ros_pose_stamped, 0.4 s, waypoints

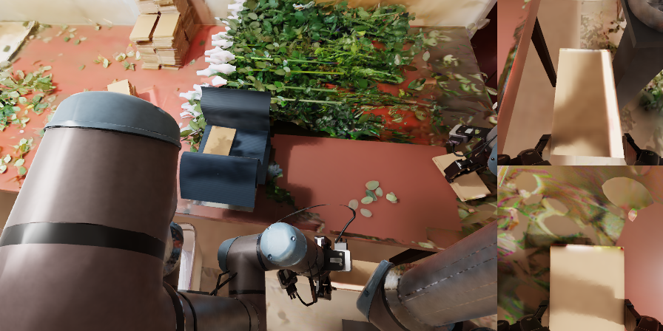R 438 -464 32, 0 0 -100, -30 95 0, 78. L 158 -98 -8, -2 -43 -90, -100 6 0, 77. Camera 51 27 781, 47 14 -87, 9 -99 -11
right_pose: {position: {x: 0.4384, y: -0.4643, z: 0.0318}, orientation: {x: 0.152, y: -0.988, z: 0.000, w: 0.001}}
right_gripper: {position: 0.0780}
left_pose: {position: {x: 0.1577, y: -0.0981, z: -0.0082}, orientation: {x: 0.670, y: -0.709, z: 0.153, w: 0.159}}
left_gripper: {position: 0.0774}

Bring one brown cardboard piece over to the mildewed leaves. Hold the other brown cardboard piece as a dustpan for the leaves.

right_pose: {position: {x: 0.4386, y: -0.4645, z: 0.0319}, orientation: {x: 0.152, y: -0.988, z: 0.001, w: 0.000}}
right_gripper: {position: 0.0383}
left_pose: {position: {x: 0.1603, y: -0.1118, z: -0.0414}, orientation: {x: 0.703, y: -0.673, z: 0.168, w: 0.160}}
left_gripper: {position: 0.0372}
